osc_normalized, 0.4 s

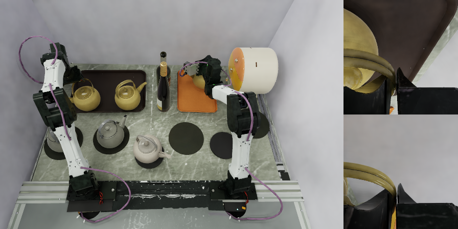R 631 -222 183, 98 16 -14, 14 3 99, 5. L 530 429 106, 33 10 -94, 89 30 35, 6. Camera -171 -6 925, 52 -3 -85, -1 -100 3

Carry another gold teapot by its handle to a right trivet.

[-0.269, -0.023, 0.112, 0.007, -0.016, 0.004, 1.00, -0.019, -0.001, 0.049, 0.042, -0.118, 0.001, 1.00]
